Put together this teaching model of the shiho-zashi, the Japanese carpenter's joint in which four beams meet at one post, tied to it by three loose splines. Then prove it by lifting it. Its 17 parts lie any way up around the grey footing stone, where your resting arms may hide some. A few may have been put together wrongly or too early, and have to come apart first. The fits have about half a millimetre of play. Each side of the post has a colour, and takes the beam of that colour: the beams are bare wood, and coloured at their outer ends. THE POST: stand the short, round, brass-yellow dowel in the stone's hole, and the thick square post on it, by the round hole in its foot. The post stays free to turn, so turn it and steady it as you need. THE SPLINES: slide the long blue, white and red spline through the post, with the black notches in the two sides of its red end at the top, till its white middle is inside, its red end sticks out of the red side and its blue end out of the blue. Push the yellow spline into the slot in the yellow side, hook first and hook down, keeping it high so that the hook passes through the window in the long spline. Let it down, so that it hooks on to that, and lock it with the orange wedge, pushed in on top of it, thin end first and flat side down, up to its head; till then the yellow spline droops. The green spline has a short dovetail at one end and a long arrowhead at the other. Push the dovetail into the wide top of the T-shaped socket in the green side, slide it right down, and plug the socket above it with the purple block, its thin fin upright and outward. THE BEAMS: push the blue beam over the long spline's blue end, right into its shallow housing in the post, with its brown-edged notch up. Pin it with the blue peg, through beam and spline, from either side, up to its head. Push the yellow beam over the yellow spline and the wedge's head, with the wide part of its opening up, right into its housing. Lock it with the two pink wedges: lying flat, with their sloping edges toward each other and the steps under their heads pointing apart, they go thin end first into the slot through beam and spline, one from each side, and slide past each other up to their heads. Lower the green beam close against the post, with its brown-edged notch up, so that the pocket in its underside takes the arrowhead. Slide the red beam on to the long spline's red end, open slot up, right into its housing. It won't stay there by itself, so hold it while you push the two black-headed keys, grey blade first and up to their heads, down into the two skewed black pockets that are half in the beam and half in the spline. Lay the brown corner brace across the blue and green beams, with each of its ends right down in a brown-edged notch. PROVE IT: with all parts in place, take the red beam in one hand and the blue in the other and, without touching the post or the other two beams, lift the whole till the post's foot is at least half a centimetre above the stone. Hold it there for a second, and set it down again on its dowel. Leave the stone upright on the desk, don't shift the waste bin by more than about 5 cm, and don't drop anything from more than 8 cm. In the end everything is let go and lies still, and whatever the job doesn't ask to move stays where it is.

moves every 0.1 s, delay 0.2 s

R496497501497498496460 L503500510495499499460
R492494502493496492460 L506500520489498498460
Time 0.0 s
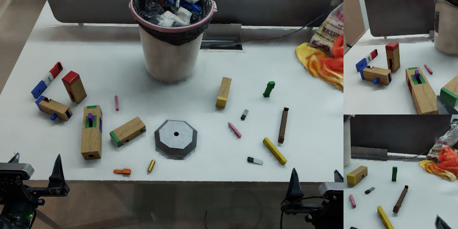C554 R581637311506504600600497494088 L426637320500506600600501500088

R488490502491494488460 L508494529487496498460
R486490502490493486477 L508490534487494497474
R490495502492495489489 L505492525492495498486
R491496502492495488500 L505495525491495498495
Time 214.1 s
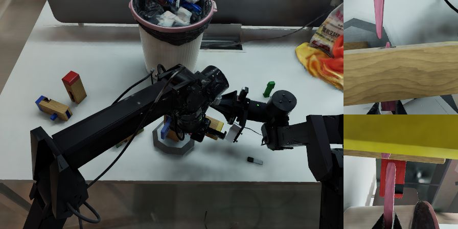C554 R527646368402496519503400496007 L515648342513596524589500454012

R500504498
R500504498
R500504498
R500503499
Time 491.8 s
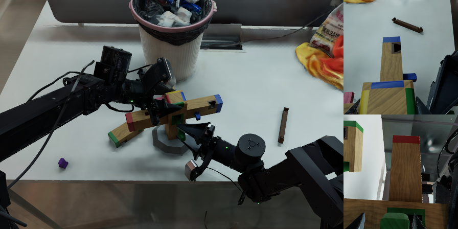C554 R506650346413501550499400501045 L506632358585548523526501404048

R500497500 L500502501
R512499494 L500502501
R524501489 L500502501
R529497481 L500502501
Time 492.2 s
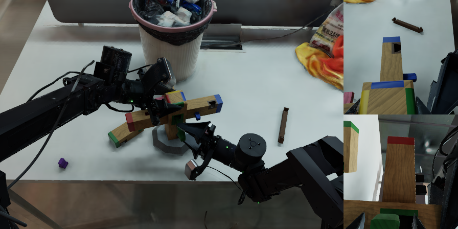C554 R507648345413499549500400499045 L506632358585548523526501404048

R527492476 L500502501
R521491476 L500502501
R517493477 L500502500500502501490
R514495477 L500501500500504501490
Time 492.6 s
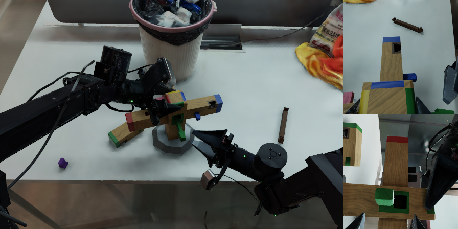C554 R517646338413499549500400498045 L506632358585548523526501404048

R511495479 L500501500500505500490
R509496484 L500500499500504500490
R508498487 L500501499500505500490
R506500489 L500501499500506501490
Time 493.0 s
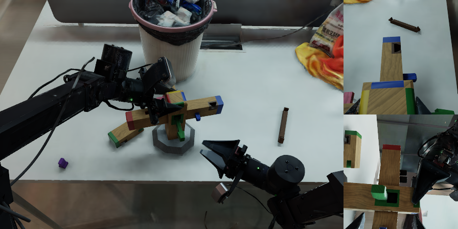C554 R521643329413499549500400497045 L506632357585548520522500403048

R505501491 L500501499500507501490
R504501492 L500501499500505501490
R504501492 L500501499500505500490
R504501493 L500501500500504500490
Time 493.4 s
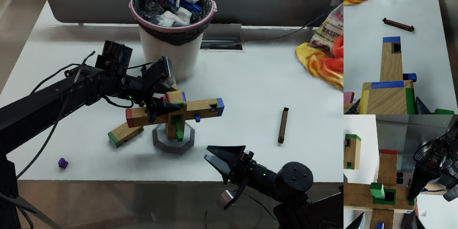C554 R523642325413498549500400497045 L506632357586548514515500401048

R503501495 L500501500500504500490
R502502497 L500502499500509501490
R501503499 L501503499500515502490
R501503500 L501503498501517502490
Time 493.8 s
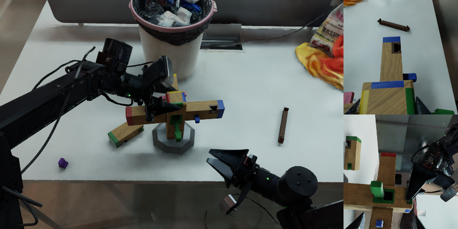C554 R524642323413498549500400497045 L506632357587548508509500400048

R500503500 L500503498501517501490
R500503500 L500503498501515501490
R500503500 L499503498501514501490
R500503500 L500503499501511501490
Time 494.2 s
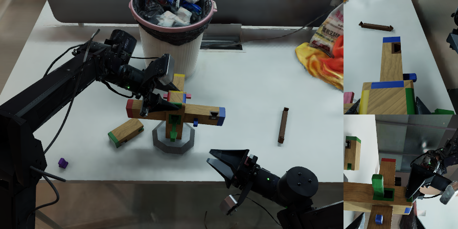C554 R524641323413498549500400497045 L506632357587549490488500401048

R500502500 L500503499501508501490
L500503500501504502490
L500503500
L500503500
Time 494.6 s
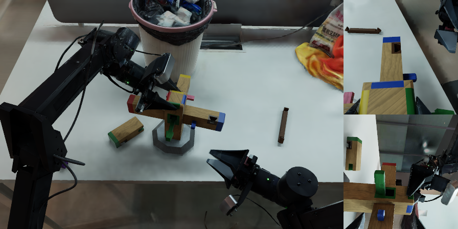C554 R524642323413499549500400498045 L506632357585548479476501403048

L501503501
L501503501
L501503501
L501503501
L501503501
L501503501
L501503501
L501503501
L501503501
L501503501
R501499503495502499511 L500501500500500501490
R502498506491504498511 L500500500500500500490
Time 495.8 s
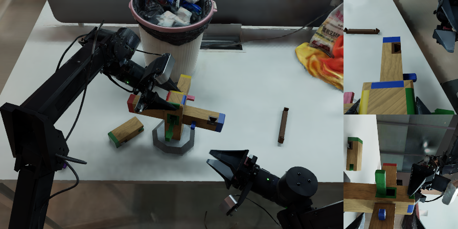C554 R524642323413499549500400498045 L506632357585548478475501403048

R503499511485507497506 L500500500500500500528
R503501514482509495500 L500500501500499500528
R504502514480510495500 L502494500499499498520
R505503513479510494500 L506481501501500493500
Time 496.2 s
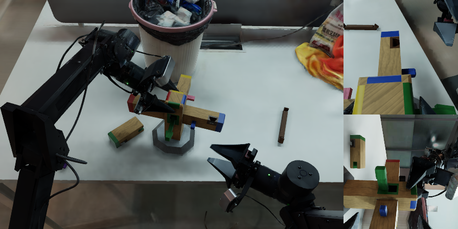C554 R525640325415506553499400510055 L505636356582552478474500403063

R505503512479510495500 L497469504501499493500
R505502511479510495500 L486463504499499494500
R505502511479509495500 L478477503495495501500
R506501511480509495500 L475495502491491508500
